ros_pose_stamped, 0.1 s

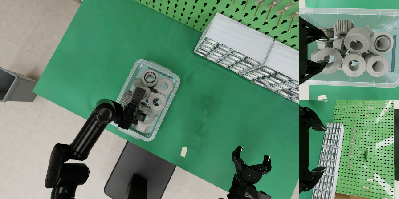R 618 -271 308, 99 12 2, 11 -99 10, 106. L 524 267 153, 11 -10 -99, 4 -99 11, 63. Camera 567 216 967, 7 3 -100, 43 -90 0
right_pose: {position: {x: 0.6179, y: -0.2709, z: 0.3080}, orientation: {x: -0.695, y: -0.076, z: -0.715, w: 0.005}}
right_gripper: {position: 0.1062}
left_pose: {position: {x: 0.5241, y: 0.2666, z: 0.1525}, orientation: {x: 0.997, y: 0.021, z: 0.053, w: 0.052}}
left_gripper: {position: 0.0634}

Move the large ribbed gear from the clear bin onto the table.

left_pose: {position: {x: 0.5242, y: 0.2644, z: 0.1393}, orientation: {x: 0.997, y: 0.022, z: 0.050, w: 0.051}}
left_gripper: {position: 0.0623}
